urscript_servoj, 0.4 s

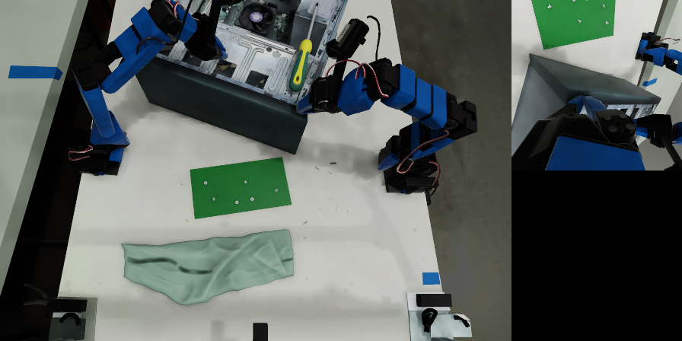R joints 12 -20 -1 71 18, 35 -66 183, 8 65 -76, -15 76 63, 0. L joints -36 12 -36 80 78, 168 77 167, 33 -46 -83, -91 -37 -16, 5. Camera -266 5 678, 34 -2 -94, 5 -100 4
servoj([0.2066, -0.3491, -0.0216, 1.2347, 0.3187]) # right
rq_move(255) # right
servoj([-0.6224, 0.2119, -0.6280, 1.4044, 1.3613]) # left
rq_move(244) # left

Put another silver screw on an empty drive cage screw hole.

servoj([0.2161, -0.3309, -0.0057, 1.2430, 0.3187]) # right
servoj([-0.6391, 0.2051, -0.6196, 1.3921, 1.3560]) # left
rq_move(255) # left
